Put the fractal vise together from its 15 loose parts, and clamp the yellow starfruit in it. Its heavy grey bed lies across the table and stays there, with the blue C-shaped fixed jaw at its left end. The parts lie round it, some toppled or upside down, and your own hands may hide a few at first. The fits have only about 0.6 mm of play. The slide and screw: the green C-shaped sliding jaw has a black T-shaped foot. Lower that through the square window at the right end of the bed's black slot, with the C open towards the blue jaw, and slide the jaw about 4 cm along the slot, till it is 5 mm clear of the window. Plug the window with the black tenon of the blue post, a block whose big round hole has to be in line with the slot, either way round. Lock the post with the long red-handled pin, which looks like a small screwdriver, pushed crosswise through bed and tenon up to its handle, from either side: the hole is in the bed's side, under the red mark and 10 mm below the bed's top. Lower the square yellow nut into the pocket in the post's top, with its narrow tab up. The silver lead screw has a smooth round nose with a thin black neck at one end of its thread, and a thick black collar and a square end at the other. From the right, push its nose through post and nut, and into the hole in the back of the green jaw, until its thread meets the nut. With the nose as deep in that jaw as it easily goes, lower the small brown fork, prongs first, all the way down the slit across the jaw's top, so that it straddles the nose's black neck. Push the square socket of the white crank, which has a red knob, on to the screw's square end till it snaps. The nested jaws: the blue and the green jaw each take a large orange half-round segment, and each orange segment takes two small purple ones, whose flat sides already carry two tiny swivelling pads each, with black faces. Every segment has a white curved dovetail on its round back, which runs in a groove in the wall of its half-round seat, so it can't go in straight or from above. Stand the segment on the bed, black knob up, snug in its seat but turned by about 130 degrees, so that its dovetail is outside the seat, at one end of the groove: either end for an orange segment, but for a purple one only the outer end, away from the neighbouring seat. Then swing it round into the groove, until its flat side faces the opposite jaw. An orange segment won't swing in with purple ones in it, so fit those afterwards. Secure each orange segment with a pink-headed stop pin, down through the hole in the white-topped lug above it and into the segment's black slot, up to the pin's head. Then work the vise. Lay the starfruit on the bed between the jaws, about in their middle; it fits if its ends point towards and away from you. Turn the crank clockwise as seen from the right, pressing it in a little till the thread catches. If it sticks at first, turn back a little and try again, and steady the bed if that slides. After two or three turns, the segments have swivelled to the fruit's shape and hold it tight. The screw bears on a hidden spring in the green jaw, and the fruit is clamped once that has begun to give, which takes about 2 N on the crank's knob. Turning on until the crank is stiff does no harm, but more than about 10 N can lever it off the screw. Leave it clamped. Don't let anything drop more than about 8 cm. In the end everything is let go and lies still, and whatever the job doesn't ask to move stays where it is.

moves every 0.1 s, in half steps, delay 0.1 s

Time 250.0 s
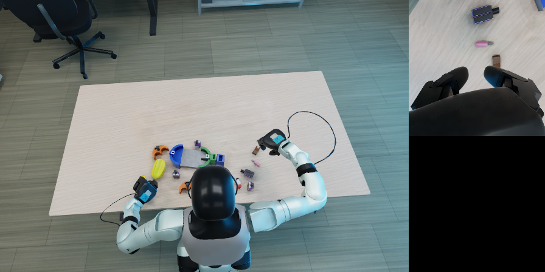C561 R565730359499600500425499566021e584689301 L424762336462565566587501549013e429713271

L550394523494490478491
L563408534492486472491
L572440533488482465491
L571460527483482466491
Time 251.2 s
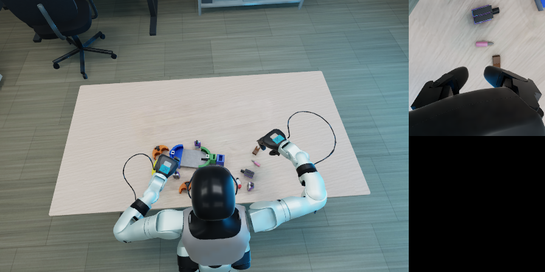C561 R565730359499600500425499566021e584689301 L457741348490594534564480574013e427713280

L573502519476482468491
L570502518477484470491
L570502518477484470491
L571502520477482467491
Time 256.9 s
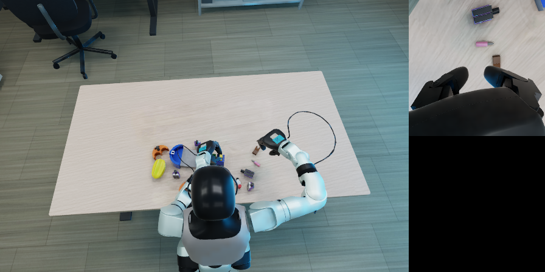C561 R565730359499600500425499566021e584689301 L512754364560579490512504599013e474729308

L500500500500500500491
L500500500
hold
hold
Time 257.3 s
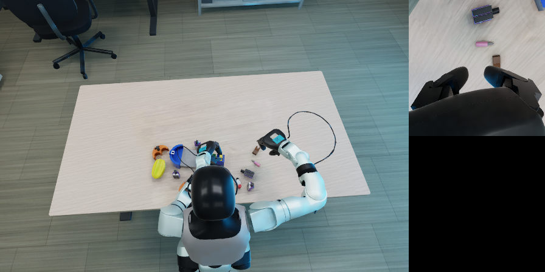C561 R565730359499600500425499566021e584689301 L512754364560579490512504599013e474729307

hold
L501504497
L499508494497498499491
L497508495497502499491
L495508496497508499491
L495508496497508499491
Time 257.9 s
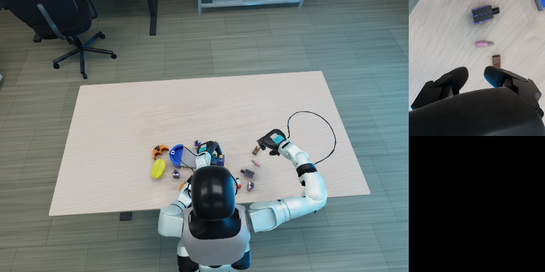C561 R565730359499600500425499566021e584689301 L512754364560579489513503599013e474730307

L494506499
L496506498496496500491
L496506498496490500491
L499506498497486499491
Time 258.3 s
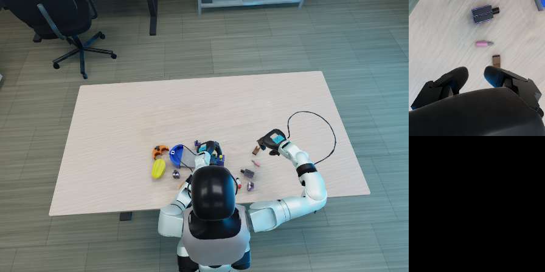C561 R565730359499600500425499566021e584689301 L511755364560579488515504599013e473730307

Re500500500 L499504498498490501491e503502498
L501504497498490501491
L502504496
L502504496
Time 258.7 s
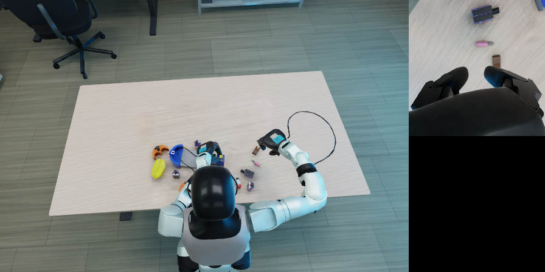C561 R565730359499600500425499566021e584689301 L512755364560579491509504600013e474730307

L498504497499504498491
L496504498499508498491
L500504496499508498491
L498506497
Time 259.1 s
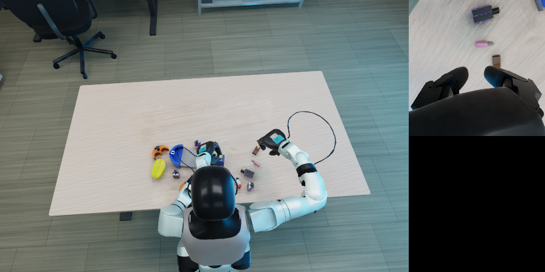C561 R565730359499600500425499566021e584689301 L511755364560579491510504599013e474730307

L500506496
L498506497
L498506497
L499504498
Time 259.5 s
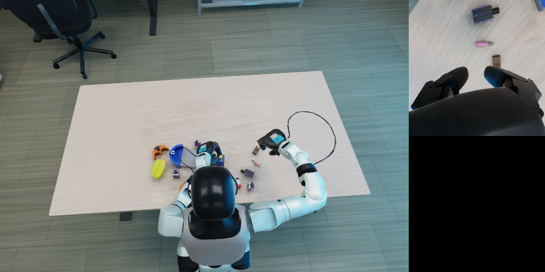C561 R565730359499600500425499566021e584689301 L511755364560579490511504599013e473730307

L499504498
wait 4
L499502498498500501516
L499502498498500501516
L499502498498500501513
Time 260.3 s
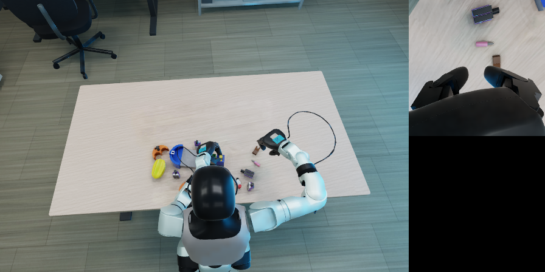C561 R565730359499600500425499566021e584689301 L511755364561579490512504599014e473730307

L500500500500500500508
L501498502500500500507
L501498502500500500506
L501498502500500500506
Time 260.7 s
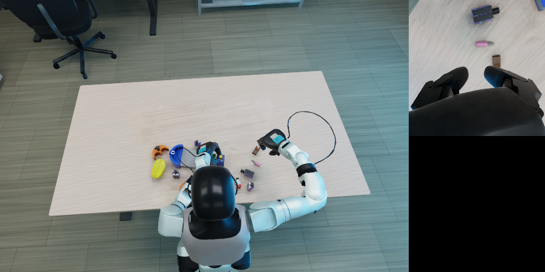C561 R565730359499600500425499567021e584689301 L511755364561579489511505599018e473730307

L501498502502500499505
L501498502502500499505
L501498502502500499505
L500498500500500500505
L500498500500500500505
L497492502500500500505
L492488503500500500505
L480474503501500502505
L472462503504500502505
L457458491505500511514
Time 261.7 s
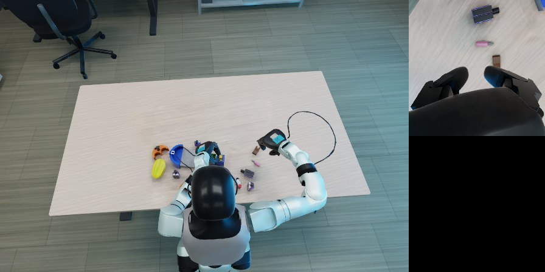C561 R565730359499600500425499567021e584689301 L509753364561579488512506599018e471730307

L450458479506498517514
L440468464506498525512
L438480453505496527509
L446488458506494525507
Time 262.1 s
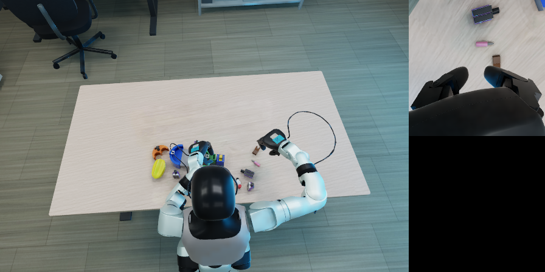C561 R565730359499600500425499567021e584689301 L500748359552585490511505599025e464730307

L448490457506492522506
L443494453505488523506
L436494450506486525505
L440498445508484524505
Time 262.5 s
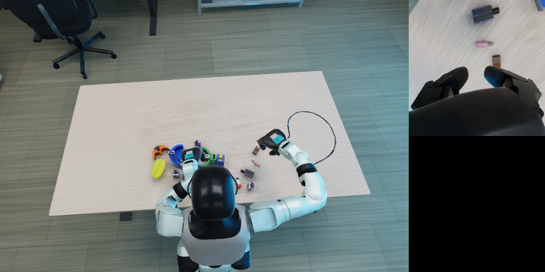C561 R565730359499600500425499567021e584689301 L490747351539592492507505600027e456730304

L440500445506482522505
L443502446507482519505
L461498468507488512505e490514457
L469506472506488510505e501520448
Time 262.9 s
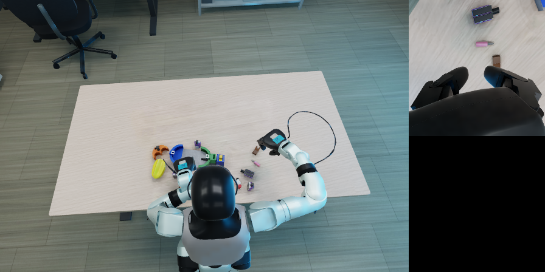C561 R565730359499600500425499567021e584689301 L481748341527596496499505600027e449730298

L469508477506488510505
L463508478508486514505
L470506481506488510505
L474506485505490509505e503510458
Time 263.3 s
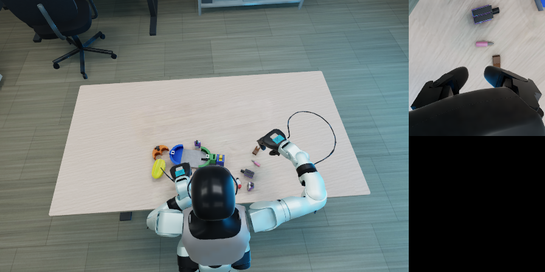C561 R565730359499600500425499567022e584689301 L477750336523597499493503600027e449733290

L478506488504492507505e506510461
L480506491506494506505
L482504494506494506505
L486510492503494505505
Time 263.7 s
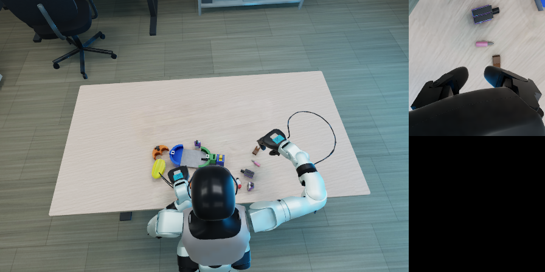C561 R565730359499600500425499567022e584689301 L474751333520598501490501599027e450734285

L486512490500494504505
L488512491500496504505
L489508493500496504505e505504478
L491506496499498503505e507504481
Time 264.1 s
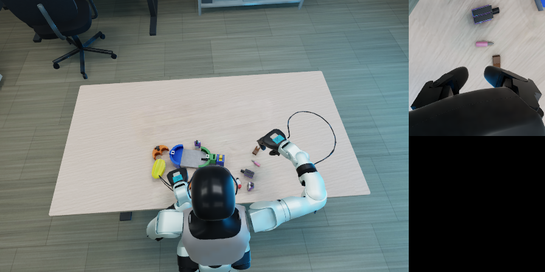C561 R565730359499600500425499567022e584689301 L473753332519598502488500599027e450734283

L492502498501496502505
L493500500502498503505
L494502499501498502505
L494500499501498502505
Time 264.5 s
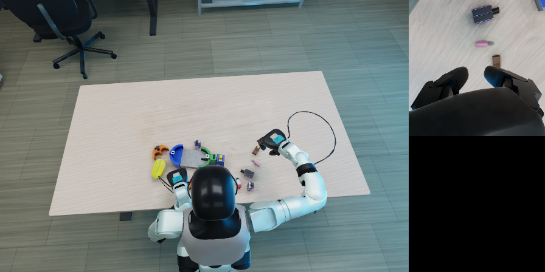C561 R565730359499600500425499567022e584689301 L473753332519598502488500599027e451734281

L494500499501498502505
L496500498501498502505
L497500499501500502505
L498500501500500500505
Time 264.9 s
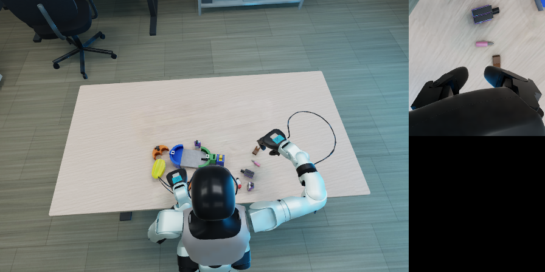C561 R565730359499600500425499567022e584689301 L472753332518598503487500599027e451734280

L500500500500500500505
L500500500499500498505
L500500500500500500505
L502506499500500500505
L503512501500502500505
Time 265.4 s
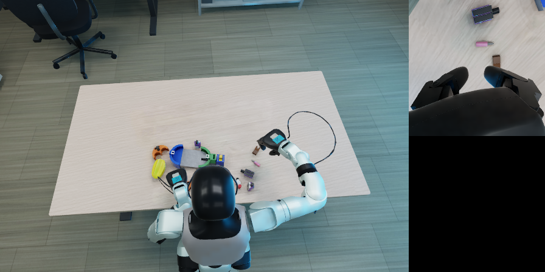C561 R565730359499600500425499567022e584689301 L472753332517598503487499599027e450734280

L504520500499502498505
L505524497497502499505
L503524498497500499505
L503518498498500501505
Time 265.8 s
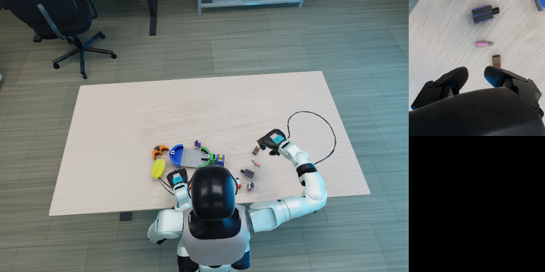C561 R565730359499600500425499567022e584689301 L473756332518598503488499599027e450734280

L503518498498500501505
L503518498500500500505
L503518498499500498505
L504514500499500498505
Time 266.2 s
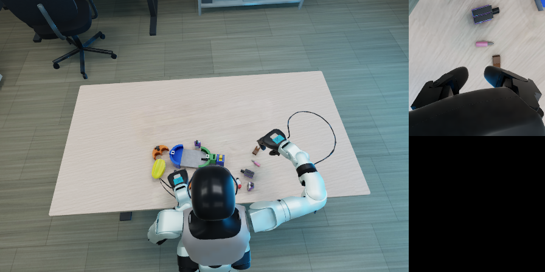C561 R565730359499600500425499567022e584689301 L473758332517598504488498599027e451734279

L504510500497500499505
L503508498497500499471
L502504499500500500471
L502502499500500500481
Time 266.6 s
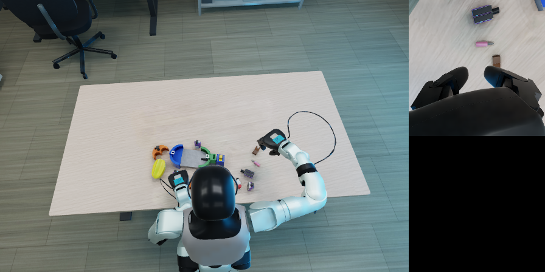C561 R565730359499600500425499567022e584689301 L473760332517598503488499599017e451735279

L502502499500500500491
L502502499500500500491
L502502499500500500491
hold
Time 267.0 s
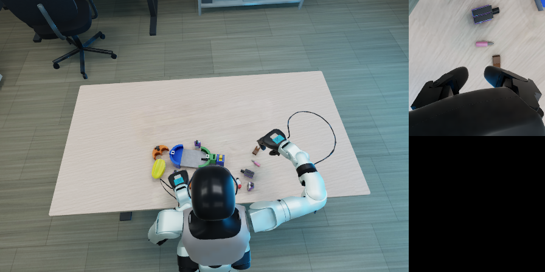C561 R565730359499600500425499567022e584689301 L473760332517598503488499599013e451735279

hold
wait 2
L501494497
L499486498
L500456504498504501491
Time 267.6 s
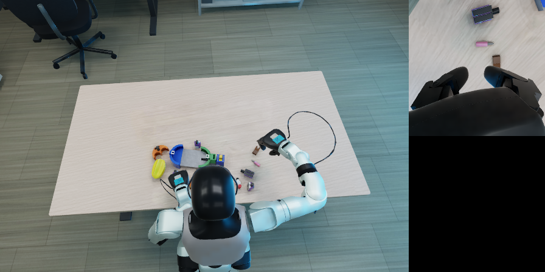C561 R565730359499600500425499567022e584689301 L473760332518598503488500599013e451734280

L498424515503508501491
L493404535507516503491
L491404543506522501491
L489420554504530502491
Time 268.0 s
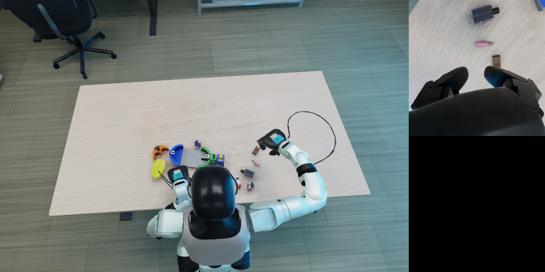C561 R565730359499600500425499567022e584689301 L474748335518598501495500600013e449733286

L491438557500534500491
L492460559497538499491
L492470564499538498491
L493482568499540498491e481470530
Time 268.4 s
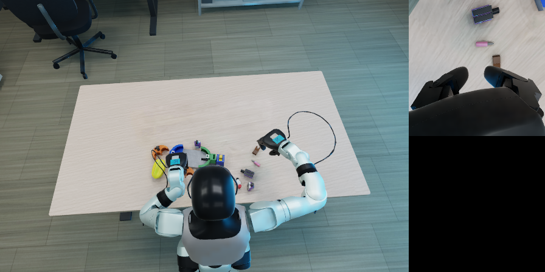C561 R565730359499600500425499567022e584689301 L472739345516599497516500599013e442726297

L492484575501542497491
L491488576503542498491
L488490576503540498491
L490496572503540498491
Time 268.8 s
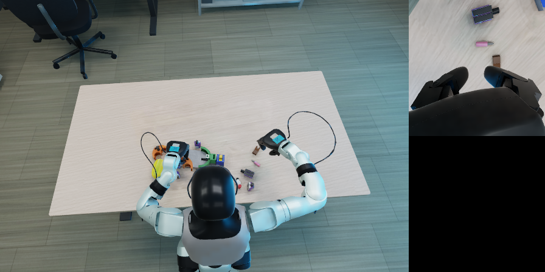C561 R565730359499600500425499567022e584689301 L471739357514599491540502592013e440721302

L490498567503536498491
L491496546503524498491
L493500537502520496491
L493498535504516495491
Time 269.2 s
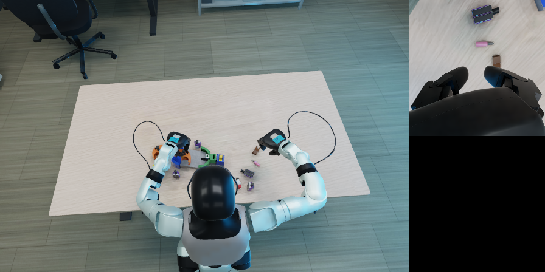C561 R565730359499600500425499567022e584689301 L470741366512599488557503582013e440717308

L494496536507516496491
L500494531506514494491
L501492528506512494491
L498490523504508495491
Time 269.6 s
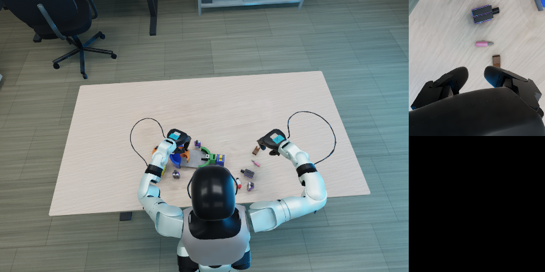C561 R565730359499600500425499567022e584689301 L469744370511599488564502576013e442715312

L495494519502506496491
L495494519503504498491
L495496519503504498491
L496494517
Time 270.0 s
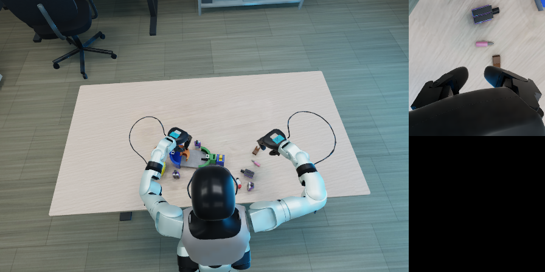C561 R565730359499600500425499567022e584689301 L470745372511599487568502573013e443713314

L497490514
L500480512507500496491
L500476512507500496491
L501476513509500495491
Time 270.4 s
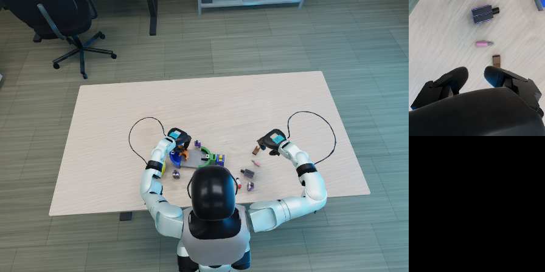C561 R565730359499600500425499567022e584689301 L469747373510598485569504572013e444713315

L501476513507498496491
L500478512507498496491
L498484508
L500492504
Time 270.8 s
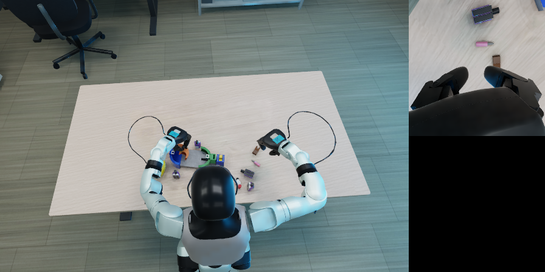C561 R565730359499600500425499567022e584689301 L469745374511599488569501573013e444712315

L501494502
hold
hold
hold
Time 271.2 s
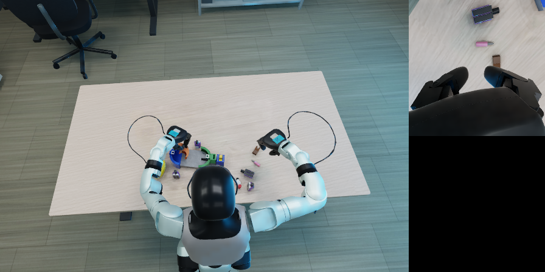C561 R565730359499600500425499567022e584689301 L469744374512599489569500573013e444712316

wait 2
L500502500496500498491
L500502500494502494491
L500502500490504487491
L504500500487508480491
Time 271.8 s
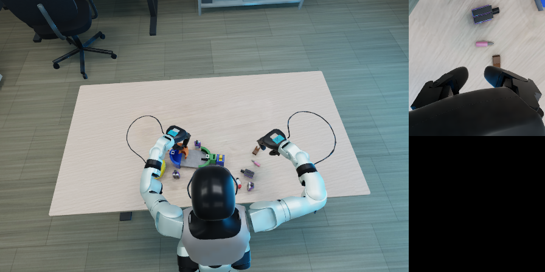C561 R565730359499600500425499567022e584689301 L469744374514598487569500573013e444711316

L504502500487508475491
L502502499486508473491
L502504496487506480491
L502504496491506485491
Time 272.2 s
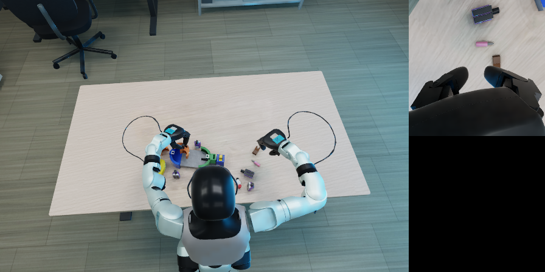C561 R565730359499600500425499567022e584689301 L469743375526594480571495570013e448707321

L500508493494504494491
L500510493
L497510495
L502504499e498506497
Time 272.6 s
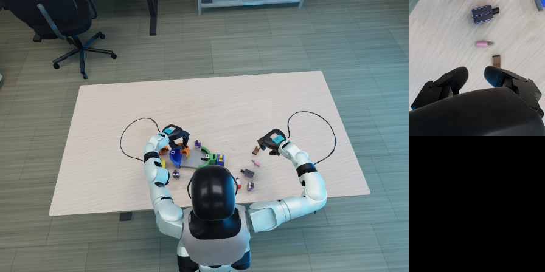C561 R565730359499600500425499567022e584689301 L469744375531592477571494570013e451703324

Le495506496
Le495506496
L499504498e494508494
L501504497e494508494
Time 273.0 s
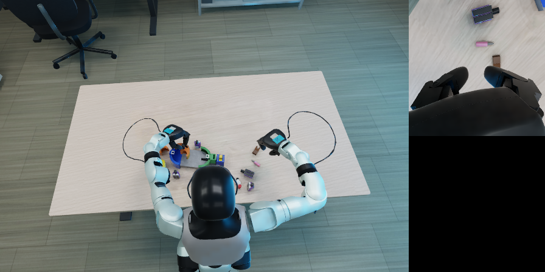C561 R565730359499600500425499567022e584689301 L469744375530593477572494570013e452703324

Le494508494
hold
hold
hold
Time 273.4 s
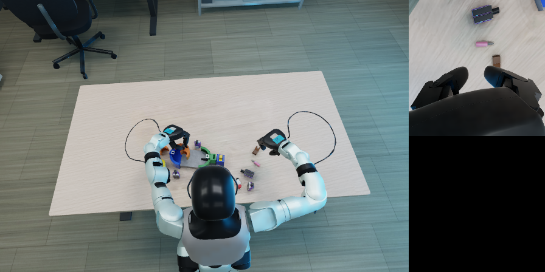C561 R565730359499600500425499567022e584689301 L469744374530593476572495569013e452703324

L500506500
L501512502
L501516502
L502518499502498499491
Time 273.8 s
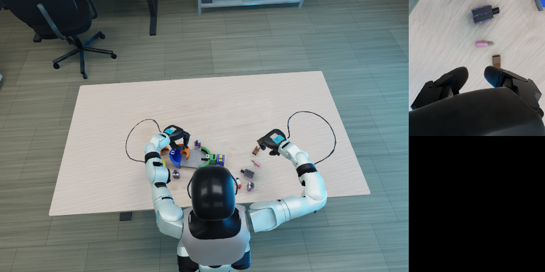C561 R565730359499600500425499567022e584689301 L469745374529593476572495569013e452704324

L500512500
L500506500
hold
hold
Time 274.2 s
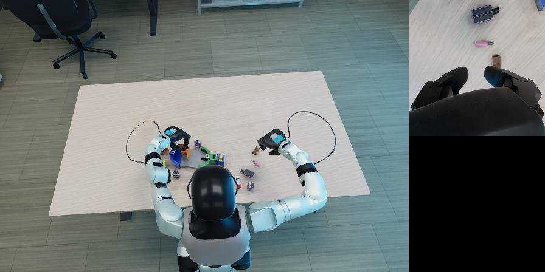C561 R565730359499600500425499567022e584689301 L469747374530593477571494570013e452704324

hold
hold
L500496500
L502494499
L501496502
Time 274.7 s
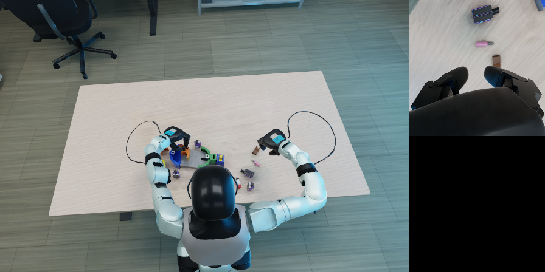C561 R565730359499600500425499567022e584689301 L469747374530593477571494570013e452704324

L501496502
L501496502
L501496502
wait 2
L500504500499500498491
